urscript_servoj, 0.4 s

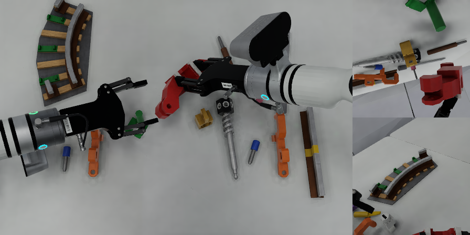R joints 51 84 23 71 -39 10 -55, 442 -16 137, 40 67 -62, 73 -64 -23, 46. L joints -32 -85 -22 -55 -15 -52 -17, 368 67 173, 36 -90 -25, 91 28 31, 59. Camera 110 14 790, 35 0 -93, 0 -100 0
servoj([0.8853, 1.4722, 0.3990, 1.2381, -0.6756, 0.1672, -0.9593]) # right
rq_move(70) # right
servoj([-0.5523, -1.4757, -0.3777, -0.9640, -0.2704, -0.9146, -0.3048]) # left
rq_move(19) # left

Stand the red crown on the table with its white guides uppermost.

servoj([1.2976, 1.5395, -0.0515, 1.2176, -0.5991, 0.0164, -0.7682]) # right
rq_move(255) # right
rq_move(15) # left
